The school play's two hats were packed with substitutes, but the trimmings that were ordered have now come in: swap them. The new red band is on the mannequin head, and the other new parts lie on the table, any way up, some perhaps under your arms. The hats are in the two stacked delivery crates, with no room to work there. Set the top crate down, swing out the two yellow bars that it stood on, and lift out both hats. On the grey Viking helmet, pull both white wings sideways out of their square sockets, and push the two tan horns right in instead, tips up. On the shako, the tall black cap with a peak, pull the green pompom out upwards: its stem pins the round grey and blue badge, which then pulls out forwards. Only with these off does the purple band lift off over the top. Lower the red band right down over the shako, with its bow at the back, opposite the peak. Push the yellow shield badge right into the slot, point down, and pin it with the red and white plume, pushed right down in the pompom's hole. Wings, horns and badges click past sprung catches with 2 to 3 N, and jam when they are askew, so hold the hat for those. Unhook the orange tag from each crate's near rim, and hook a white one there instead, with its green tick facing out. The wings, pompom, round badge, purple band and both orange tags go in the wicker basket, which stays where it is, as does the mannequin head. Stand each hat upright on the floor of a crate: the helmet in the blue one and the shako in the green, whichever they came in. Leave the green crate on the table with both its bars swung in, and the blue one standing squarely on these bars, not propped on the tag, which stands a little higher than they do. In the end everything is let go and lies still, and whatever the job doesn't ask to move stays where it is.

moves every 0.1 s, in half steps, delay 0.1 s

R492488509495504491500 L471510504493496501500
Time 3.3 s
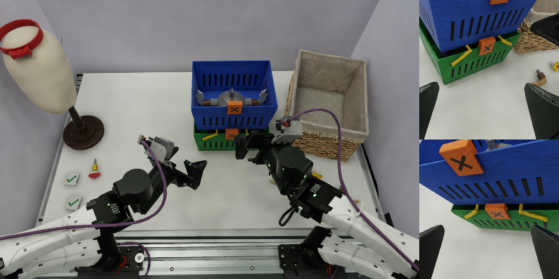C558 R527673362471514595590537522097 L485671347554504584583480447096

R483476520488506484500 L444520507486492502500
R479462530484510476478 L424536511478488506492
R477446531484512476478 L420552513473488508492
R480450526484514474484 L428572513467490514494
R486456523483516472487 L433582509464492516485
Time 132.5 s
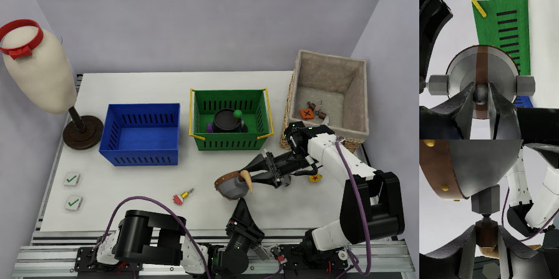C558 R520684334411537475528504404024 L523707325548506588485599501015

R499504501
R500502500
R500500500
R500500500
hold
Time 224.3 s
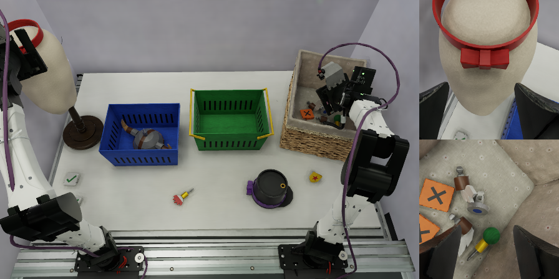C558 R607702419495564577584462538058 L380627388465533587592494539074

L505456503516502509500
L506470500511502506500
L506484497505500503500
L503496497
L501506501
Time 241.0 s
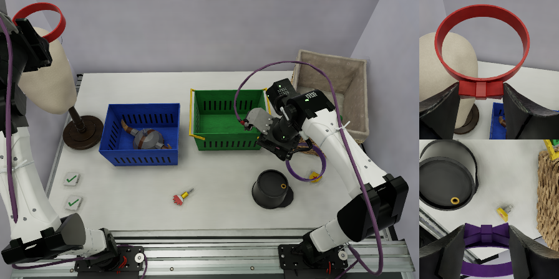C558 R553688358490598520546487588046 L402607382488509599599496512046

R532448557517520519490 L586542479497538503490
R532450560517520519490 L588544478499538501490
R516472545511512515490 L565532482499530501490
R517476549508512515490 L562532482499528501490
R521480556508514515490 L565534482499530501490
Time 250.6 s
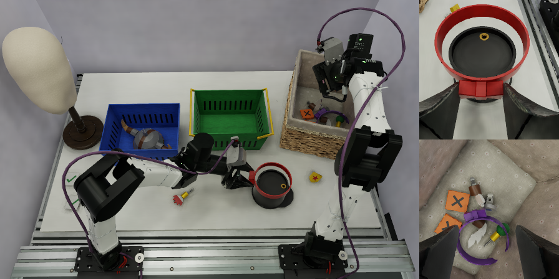C558 R599685421497574568591474533064 L532706344598518490491498400046

R505436469510506502500 L511514503501510499490
R504418448512508505500 L514508501501510499490
R505402428518512508500 L514494501503510495490
R502398412521514511500 L513490499503510495490
R498414432518510508500 L513486499505508493490
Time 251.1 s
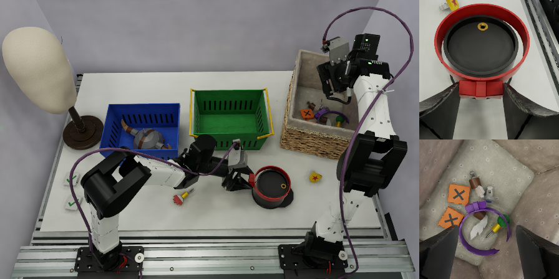C558 R601680415499572569593476528064 L533712344597520488489496401046

R495430432516510512500 L513486499505508493490
R495450429513512515500 L513486499505506493490
R493470423510514518500 L511488501505506493490
R493462417515516519494 L514488501505506493490
R495452416520518520494 L514488501505506493490
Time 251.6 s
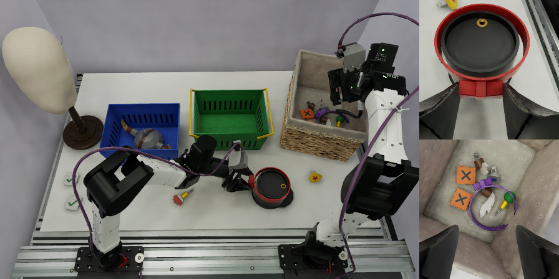C558 R602674400499570571597482518063 L533714344597521488488496401046

R493454423519516518500 L514486501505506493490
R490464423520516520500 L517488501504506496490
R489474424520516520500 L517490501504506496490
R487486428517514519500 L517490501503504497490
R485490430517514519500 L516494499503504500490
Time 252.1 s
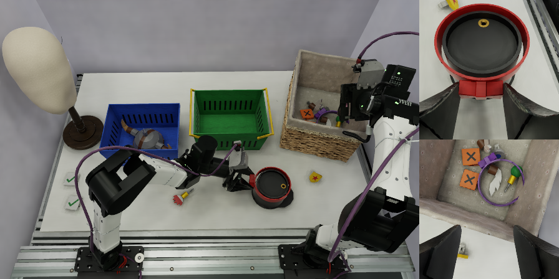C558 R602673383501567574600493504058 L533714344597520488488497401046

R484492434520514520500 L516496499
R485500438517514519500 L514498501504504502490
R483510440517514519495 L514504501504504504490
R482514444519514518495 L511510501503504506490
R482522449518514517500 L514508501503502506490
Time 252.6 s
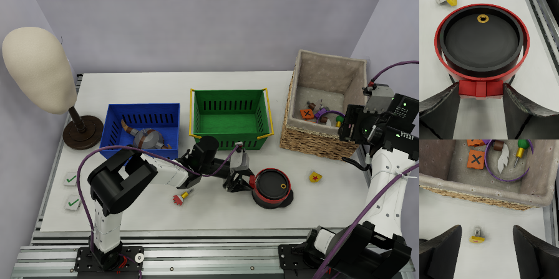C558 R600678368502564577600506492056 L534716344597523487487497401046

R483530454516512518500 L511516501
R484532461518512517500 L511520501
R486536467515512516500 L511520501
R486546472513512515500 L511520501503502500490
R487548479513510515500 L513516502506502497490
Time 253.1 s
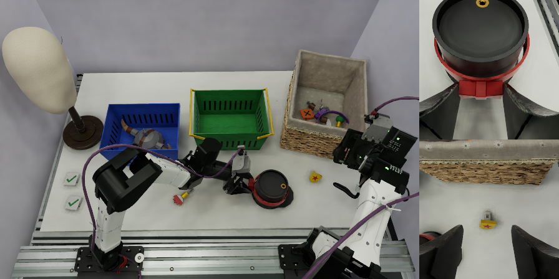C558 R598689356504562578596518481054 L533722344595527487487496401046

R487552482513508515500 L513514502507504496490
R489556485512508513500 L511514501507504496490
R492558491514508512500 L511514501504504496490
R490560495514508512500 L510514499504502496490
R490564504512506511500 L510512499504502496490
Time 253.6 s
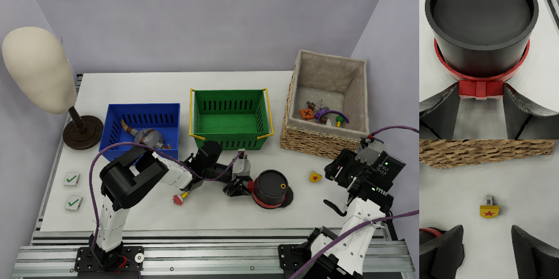C558 R595705350503562578592530473054 L534727344595528487487496401046

R492560509512506508500 L508512500504502496490
R495546515512504505500 L506514497
R497534524514504501500 L506512497
R500522533514502498500 L504510496
R501514534513500496500 L502510496
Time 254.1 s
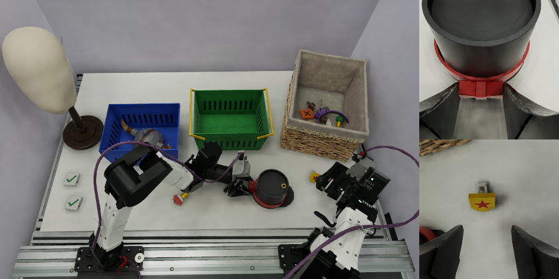C558 R592721348502562578587537468054 L534728345596526487487499401046

R508502527512502495500 L502510496
R513490521512502492500 L502510496
R513482518510502491500 L502508496500502503522
R511486512508502491500 L500508494500502503522
R509488510506502492500 L500508494500502503521
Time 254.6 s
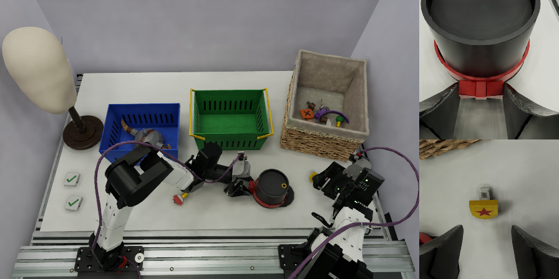C558 R592723350501560580587539470054 L535729345596526487486499401055

R508490509505500493500
R507490507505500493500 L501494501
R504492504 L501492501
R503494503 L501492501
L493486504
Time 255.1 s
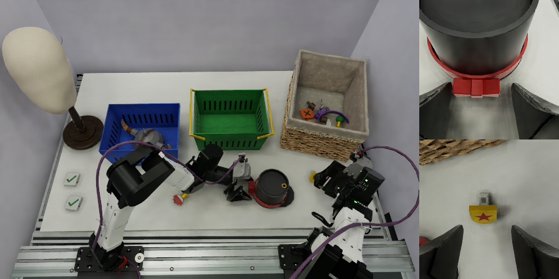C558 R593722352503558581588537470054 L534731344595528486486498401066

L486482505
L481478506
L479476503
L476472500
L473470503
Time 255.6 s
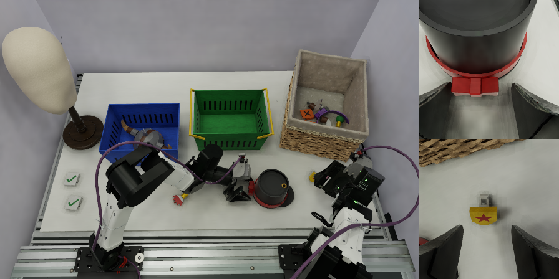C558 R593722352504558582588537470054 L534731344595529486486498401066

L471468504
L474472501
L480476499
L485480498
L486482496
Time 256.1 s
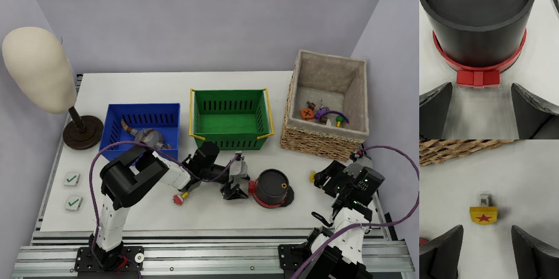C558 R593722352504558582588537470054 L531729345595529487486499401066

L487482498
L487482498
L490482498
L494486500
L499494499
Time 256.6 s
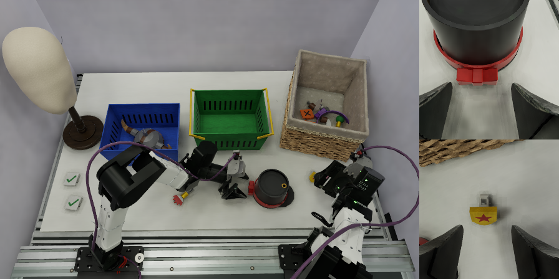C558 R593722352504558582588537470054 L530727344595527486485499401066

hold
L499504499
L499504501
L499504501
hold
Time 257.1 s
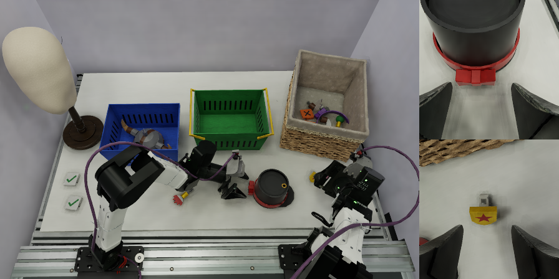C558 R593722352503558581588537470054 L530726344595527485485499401066

hold
R494508508500498500500 L501472504501498499500
R491516516499496499500 L502442509
R490518519 L504436510503498497500
R497516521 L505414514504494499493
R505514520504504496500 L507408520503492503493
R506510519504504496500 L509418522501490507495
R505514517504504496500 L508424527499482520483
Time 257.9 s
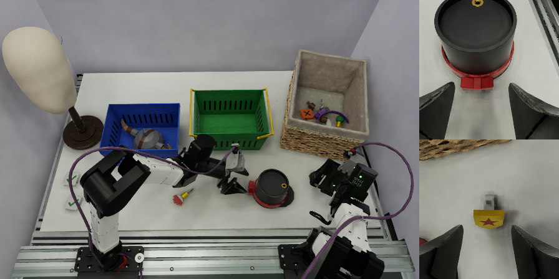C558 R590725354500560580589536473054 L529715344595527486486500401060

R505512517506504497500 L506442527495474531483
R505512517506504497500 L509464525491466543479
R506510516504506499500 L509476522490462549490
R506504513506506497500 L518488511490462552492
R507500510506504497500 L518496508489460553500
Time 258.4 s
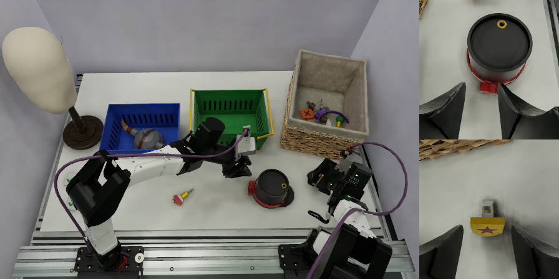C558 R590728356500561580589536473054 L531702350591541499500498400036

R505498506506504497500 L523504511490456552500
R505498503 L526520514489454553500
L528544513486456553500
L525554510486460550500
L518550508491464543500
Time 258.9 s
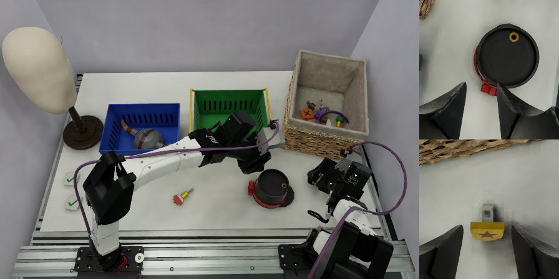C558 R590728357501559581590535473054 L539698352577562514519497402034

L514542506492470534500
L511534503496476525500
L512528505498482518500
L515524505499486514500
L520522504499488511500
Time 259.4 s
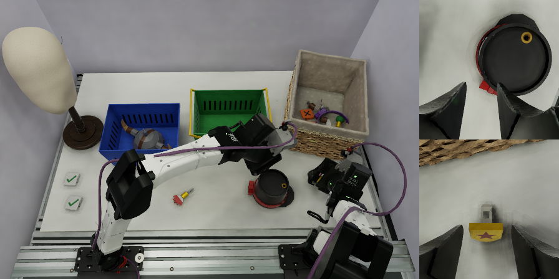C558 R591728357502559581589535472054 L541704353564574520531498405034

L523520501501488510500
L523518498501490507500
L520514498503492506500
L516510499501494504500
L514506501503494503500
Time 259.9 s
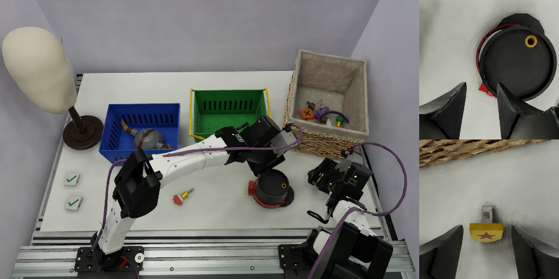C558 R591728357502558581589535472054 L542706353560577521534499406034

L515504502501494501500
L514506501501494501500
L516504499501494501500
L513506499
L509504498
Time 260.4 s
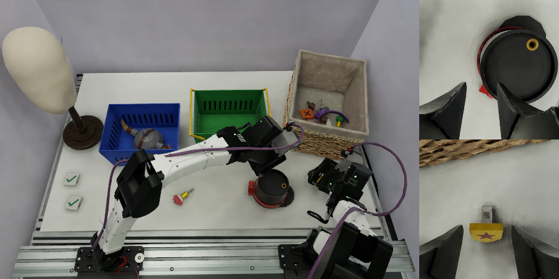C558 R591728357502558581589535472054 L544707353559577522536499407034

L503502500
L500498503
L500498503
hold
hold
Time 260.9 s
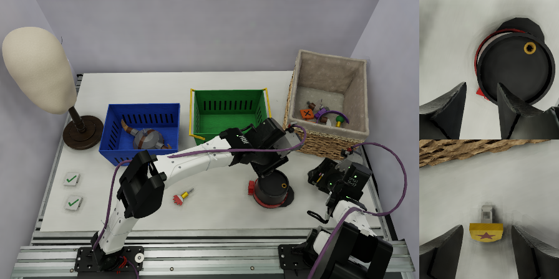C558 R591728357502558581589535472054 L545707353559578523537499407034

hold
R497502500499500501491 L501508504500500497500
R499502499499500501491 L504516507502500496500
R499502499499500501460 L505522512502500493500
R499502499499500501460 L505530512503500492500
R499488499499500501464 L505534509
R499474499499500501467 L508528506
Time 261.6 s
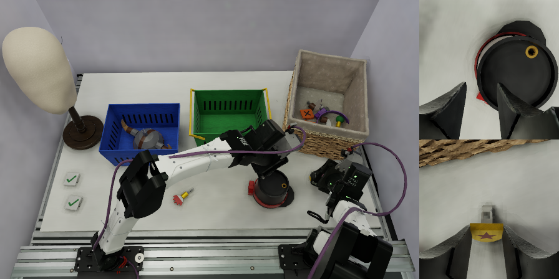C558 R591728357502558581589535472034 L545710353560577524537500407034

R500458500500500500467 L511518509
R503442506500500500467 L509522508
R504450510 L507528505
R504468507 L503534503
R500488503 L500532503
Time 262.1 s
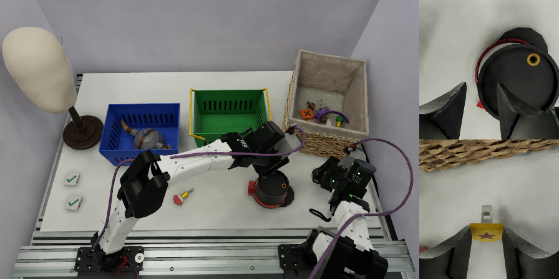C558 R591722357502558581589535473034 L547711354562574525537500407034

R500492503 L499528501
R503486506 L497522500
R504484507 L497520500
R504484510 L497520500
R504486510 L496522498
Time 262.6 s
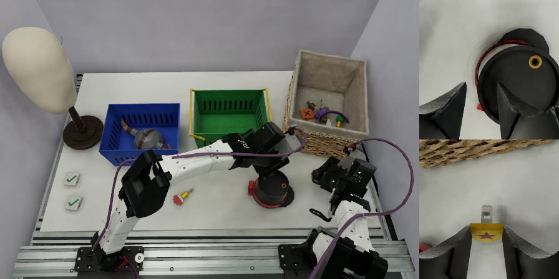C558 R590722356501560580589536472034 L548712354562574525537500407034

R503492506 L496518498499502501482
L497514500499502501482
L501504501500502500487
hold
hold
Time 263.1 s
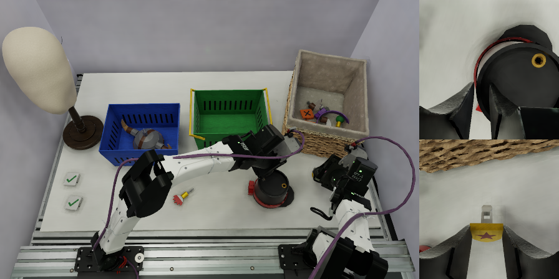C558 R591721357502559581589535472034 L547715354562575524537500407017

hold
L499498501500500500483
L499498501500500500483
L499498501500500500490
L499500501499500501495
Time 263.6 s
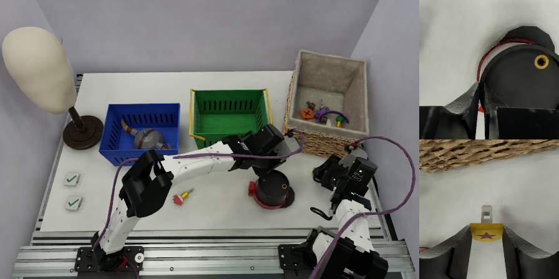C558 R591721357502559581589536472033 L547715354562575524537500407006

L497500500499500501495
L497500500499500501495
R488488495504490499490 L499474499
R477476489509480498490 L500450500
R459468478510464499490 L486438502492506500495
R444466467511452501490 L477428504485514495495
R433472461508442503490 L464434508478522490495
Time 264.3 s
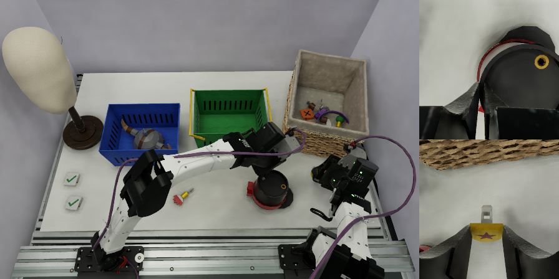C558 R588718357497556583591536479033 L546713354560577521536498407006

R422480455505438506490 L454442506472528487495
R415480450504434507490 L453446499470534484495
R414476449507432507490 L457448488467540481495
R412470447508432506490 L463444482466542480495
R414468446509432508490 L467446478466544480495
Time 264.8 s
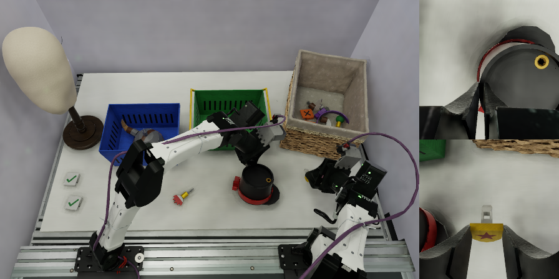C558 R579712351472552581593536509033 L535711359562578500525480405006

R414468443511432509490 L470458476467540481495
R413468441509432510490 L468470470467538487495
R411470440509434513490 L476474465474528489495
R410468438509434513490 L491468463481520490495
R409466437511434515490 L499464463488514489495
